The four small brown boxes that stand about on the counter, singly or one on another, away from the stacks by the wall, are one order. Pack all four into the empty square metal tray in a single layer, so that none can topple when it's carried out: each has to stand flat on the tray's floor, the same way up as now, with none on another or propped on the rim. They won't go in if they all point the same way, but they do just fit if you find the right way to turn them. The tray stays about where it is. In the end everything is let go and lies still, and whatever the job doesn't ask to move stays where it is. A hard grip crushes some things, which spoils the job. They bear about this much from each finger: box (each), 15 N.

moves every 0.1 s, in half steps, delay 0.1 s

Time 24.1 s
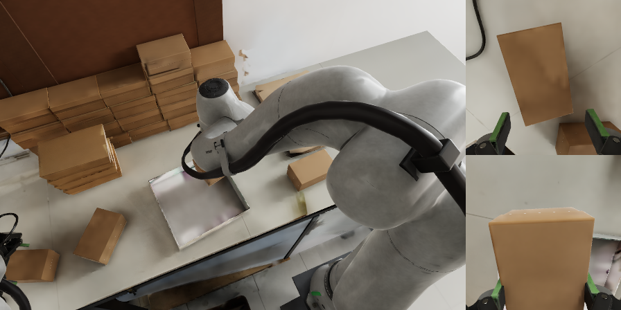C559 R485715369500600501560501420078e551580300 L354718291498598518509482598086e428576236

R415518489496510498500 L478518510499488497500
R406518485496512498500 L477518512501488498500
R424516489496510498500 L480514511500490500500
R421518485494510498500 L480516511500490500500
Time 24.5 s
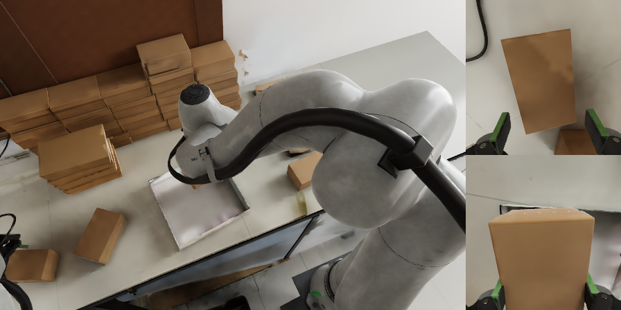C559 R474716366499600502556502417078e546582301 L352721291499599517505483598086e425577239

R425518487495510496500 L481514509500490500500
R425518487495510496500 L481514509501488498500
R440516492495508496500 L483510510500490500500
R449516493495506496500 L485508509500492500500
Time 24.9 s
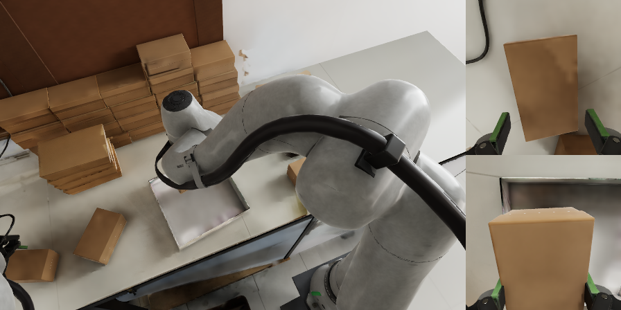C559 R465718363498600502553503415078e541584302 L351723291500599516502484599086e423578242

R456514496495506496500 L485508509500492500500
R460512496495506496500 L485506509500492500500
R463510495495506496500 L485504509500492500500
R467510496495504496500 L487504510502492501500
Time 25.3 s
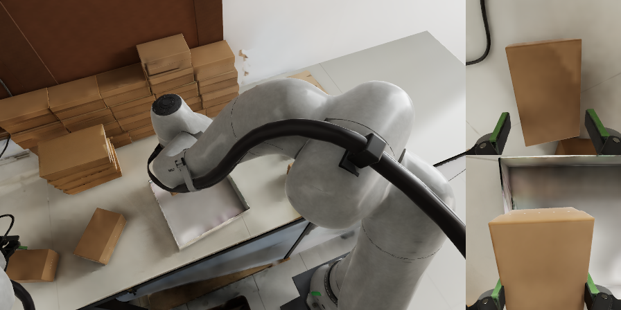C559 R460719362498600502551503414078e538586303 L350725291500599515500485599086e422578243

R471510496495504496500 L487502510502494501500
R473510497495504496500 L490502509502494501500
R473510497495504496500 L488502508
R476510496496504494500 L490502509
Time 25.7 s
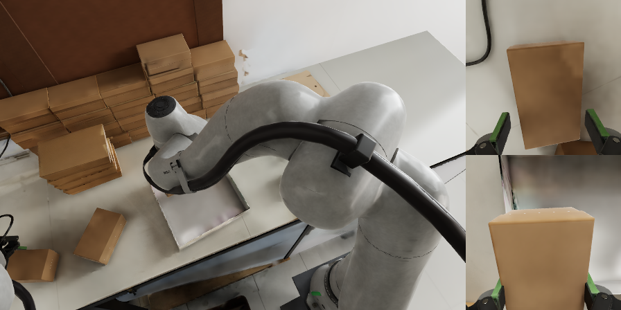C559 R457720361498600502550503414078e537587303 L350725291500599515499485599086e421579244

R479508498496504494500 L488502508502494501500
R483508499495502496500 L488502508
R487506501495502496500 L490500509
R490506502495502496500 L490500509
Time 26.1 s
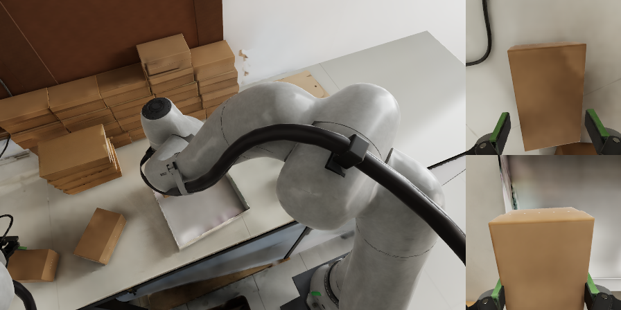C559 R455720360498600502550503413078e535588304 L350726291500599515498485599086e421579245

R491506500495502496500 L490498509
R493506501495502496500 L490498509
R493506501495502496500 L492498508
R493504501495502496500 L495498507
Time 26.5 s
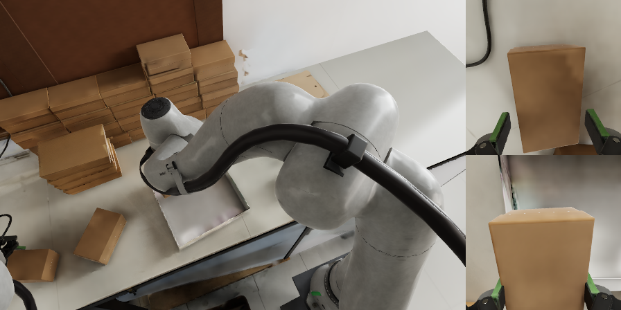C559 R455720361499600501549502413078e535588304 L348726292499599516496484599086e421579245

R493504501 L498500504
R494502499
hold
hold
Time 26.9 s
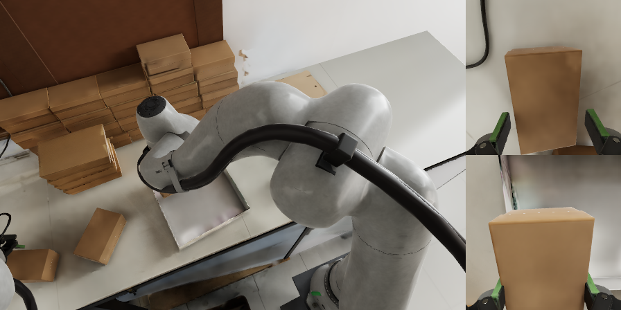C559 R454721361501600500549500413078e534589305 L348726292499599516496484599086e420579246

hold
hold
hold
hold
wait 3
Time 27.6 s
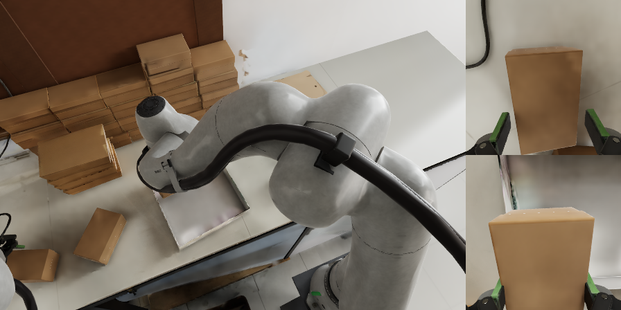C559 R453721361501600500548500413078e534589305 L348726292499599516496484599086e420579246

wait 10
R504500500
R504502500
R499510502 L500504500
R494518504 L501510498
R490526502 L501516498
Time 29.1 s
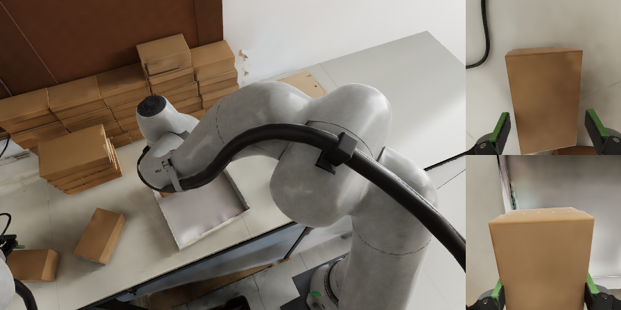C559 R454721361501600500548499412078e534589305 L348726292499599516496484599086e420579246

R488532503 L501520498
R482538505 L498522504
R477542508 L498520510
R471540511 L499518517
